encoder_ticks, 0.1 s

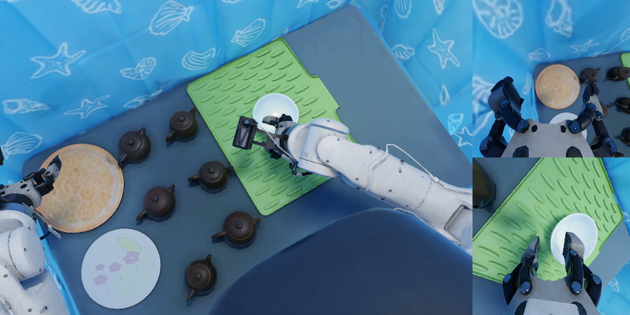R joints -74 -52 60 -108 -73 -10 64, 434 -201 56, 53 14 -84, 67 -68 31, 46. L joints 66 -71 -89 -103 66 -3 -67, 560 293 223, 76 -12 -64, -15 -99 0, 120. Camera 193 21 1029, 23 -13 -97, -49 -87 0
1209,1454,2726,816,1221,1936,2774,46,2797,1237,1031,878,2799,2011,1283,120

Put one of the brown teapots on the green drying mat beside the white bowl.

1218,1455,2730,801,1236,1929,2800,46,2797,1237,1031,878,2799,2011,1283,120
